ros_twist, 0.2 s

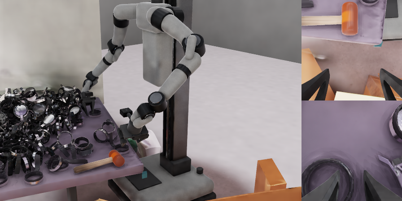R 287 -352 22, 6 64 -77, 99 -10 -1, 34. L 378 364 164, -3 -50 -87, -100 5 1, 69. Base. Camera 968 1543 827, -47 -81 -34, -86 50 0

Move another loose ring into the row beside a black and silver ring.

right_twist: {linear: {x: 0.012, y: -0.015, z: 0.010}, angular: {x: -0.03, y: -0.01, z: 0.01}}
right_gripper: {position: 0.035}
left_twist: {linear: {x: 0.000, y: 0.000, z: 0.000}, angular: {x: 0.00, y: 0.00, z: 0.00}}
left_gripper: {position: 0.070}
cmd_vel: {linear: {x: 0.000, y: 0.000}, angular: {z: 0.00}}
